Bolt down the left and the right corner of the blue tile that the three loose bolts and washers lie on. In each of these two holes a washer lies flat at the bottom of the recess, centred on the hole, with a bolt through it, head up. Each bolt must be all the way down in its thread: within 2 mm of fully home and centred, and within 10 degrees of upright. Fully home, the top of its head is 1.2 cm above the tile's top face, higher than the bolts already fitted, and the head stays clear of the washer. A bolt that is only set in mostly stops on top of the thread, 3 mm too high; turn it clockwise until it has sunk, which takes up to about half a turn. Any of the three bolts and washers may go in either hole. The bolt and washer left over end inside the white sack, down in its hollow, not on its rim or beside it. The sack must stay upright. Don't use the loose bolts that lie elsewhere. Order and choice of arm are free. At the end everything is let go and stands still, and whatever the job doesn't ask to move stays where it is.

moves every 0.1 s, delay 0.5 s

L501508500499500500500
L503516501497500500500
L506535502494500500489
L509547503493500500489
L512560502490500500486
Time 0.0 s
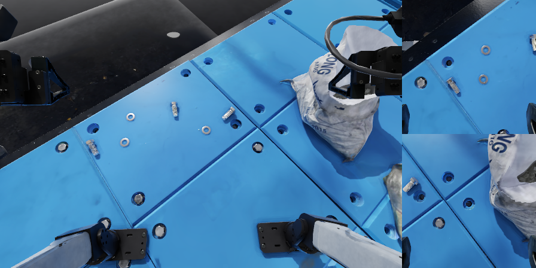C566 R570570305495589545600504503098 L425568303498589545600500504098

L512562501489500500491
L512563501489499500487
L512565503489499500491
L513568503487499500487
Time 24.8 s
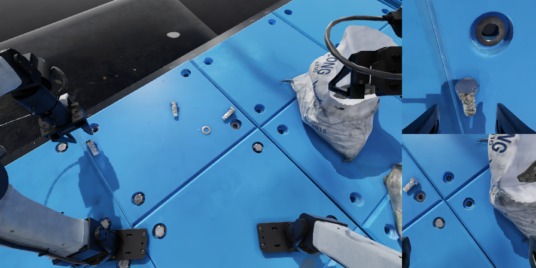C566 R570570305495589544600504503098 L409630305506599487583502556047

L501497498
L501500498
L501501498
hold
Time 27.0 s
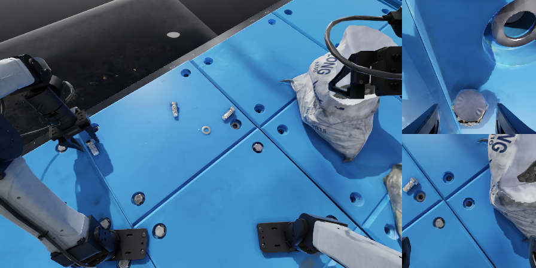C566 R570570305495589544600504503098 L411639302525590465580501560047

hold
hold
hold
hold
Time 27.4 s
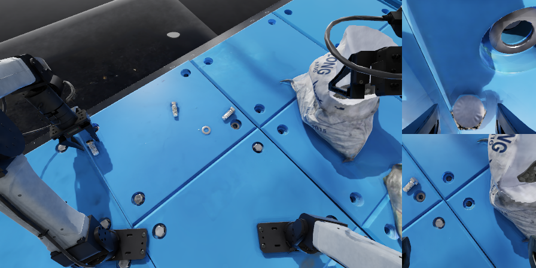C566 R570570305495589544600504503098 L410640303526590464580501559047

hold
L500500500500500500467
L500500500500500500467
L500500500500500500485
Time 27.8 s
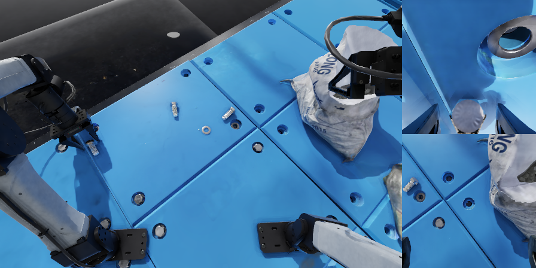C566 R570570305495589544600504503098 L410640303525590464581501559047

L500500500500500500489
L500500500500500500489
L500500500500500500489
L500491500502500501490
L500482501504501503490
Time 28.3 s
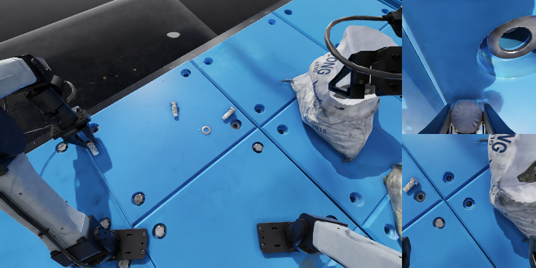C566 R570570305495589544600504503098 L410640303526590464581501559026

L500464503514503509490
L499447506524506516490
L499453507535508523490
L500471506539511527490
L504492500537511526490
L505502495535511525490
L504503494536511524490
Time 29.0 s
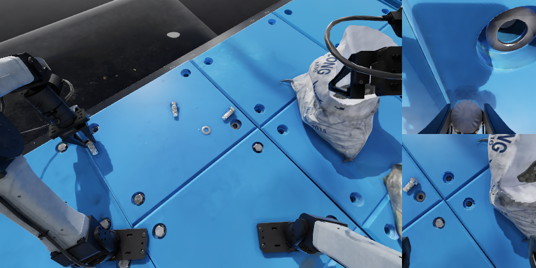C566 R570570305495589544600504503098 L410634304521594473581499559026

L505502495537511524490
L505502495533510521490
L506505493529509518490
L506506493520507513490
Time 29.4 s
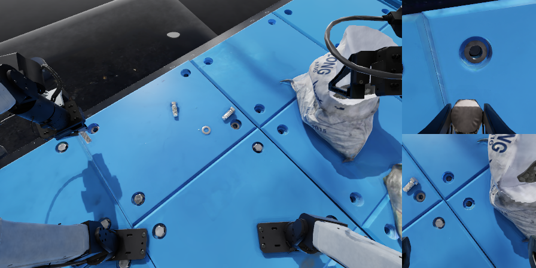C566 R570570305495589544600504503098 L409627310492597524587495549026

L506506493513506508490
L505503495507504505490
L505500497504503503490
L504500497502502502490
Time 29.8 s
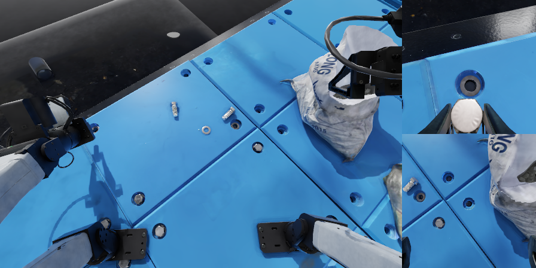C566 R570570305495589544600504503098 L409626312475571566592497539026

L503498498502501501490
L503498498
L503498498
L502497498
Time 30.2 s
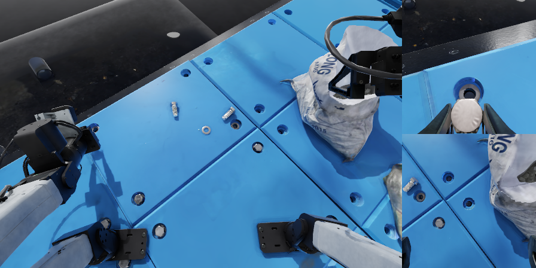C566 R570570305495589544600504503098 L410628310474563573594499535026

L501497499
L501498500
hold
hold
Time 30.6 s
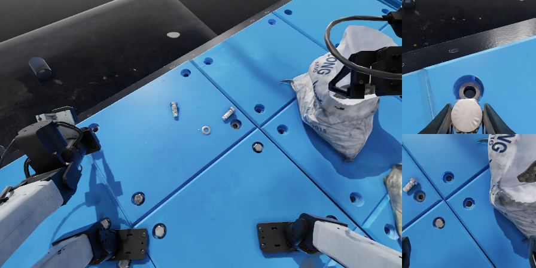C566 R570570305495589544600504503098 L410628310473562574594499534026

hold
hold
L499500507503501501490
L497501513505501502490
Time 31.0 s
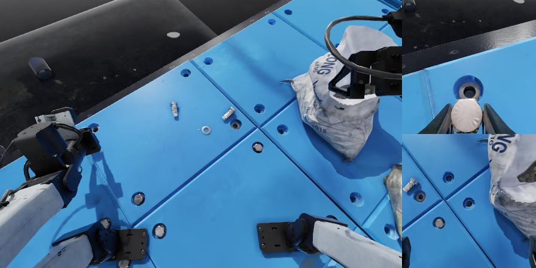C566 R570570305495589544600504503098 L410627310473561574594499534026

L497506515504501501490
L498512513502501500490
L498512513502501500490
L498511513502502500490
L500516506499501499490
L501518501496501498490
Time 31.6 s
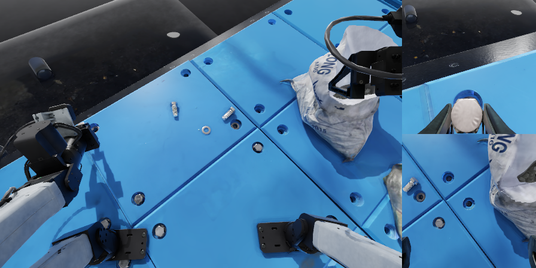C566 R570570305495589544600504503098 L409625314472554579594499534026

L502520497494500497490
L502520497493500497490
L502520496493500497490
L502520496493500497490
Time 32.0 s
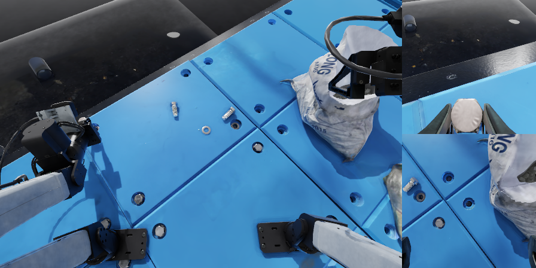C566 R570570305495589544600504503098 L408627319472550582595499533026

L502520496493500497490
L502520496493500497490
L502517496494500498490
L502517496494500498490
